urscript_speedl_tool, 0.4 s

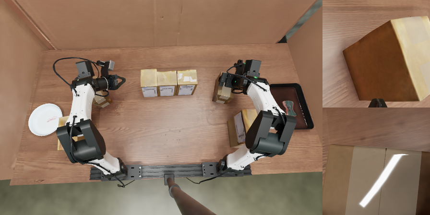R 351 803 423, -10 85 52, 97 19 -12, 93. L -196 732 393, 65 58 48, 75 -59 -31, 0. Camera 908, -1 95 32, 100 1 0

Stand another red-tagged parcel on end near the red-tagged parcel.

speedl(in_tool([0.012, 0.008, 0.019, -0.18, 0.02, 0.00]), a=5) # right
rq_move(0) # right
speedl(in_tool([0.000, 0.000, 0.000, 0.00, 0.00, 0.00]), a=5) # left
rq_move(255) # left
